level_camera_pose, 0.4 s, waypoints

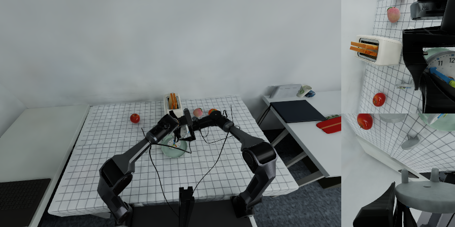R 28 644 450, -89 46 -3, 29 51 -81, 92. L 22 609 472, 17 79 58, 27 53 -80, 0. Camera 874, -2 74 67, 100 2 0
R507661363411546497529551419092 L506652368517579558527553420000

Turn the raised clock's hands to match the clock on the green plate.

R507661363411546497529551419078 L512654364533576555526549417000
